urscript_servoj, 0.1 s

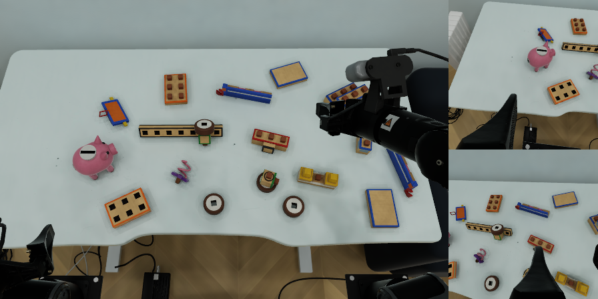R joints 15 63 -47 15 31 -5, 303 -192 340, 65 31 -69, 25 -95 -19, 53. L joints -6 0 -28 10 73 -13, 88 328 306, 77 7 -64, 11 -99 2, 100. Camera -3 6 854, 40 -1 -92, 0 -100 1
servoj([0.2557, 1.0958, -0.8135, 0.2625, 0.5425, -0.0905]) # right
rq_move(118) # right
servoj([-0.1005, 0.0043, -0.4881, 0.1662, 1.2667, -0.2199]) # left
rq_move(0) # left

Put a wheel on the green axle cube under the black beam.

servoj([0.3130, 1.2244, -0.8757, 0.3791, 0.4221, -0.1681]) # right
rq_move(119) # right
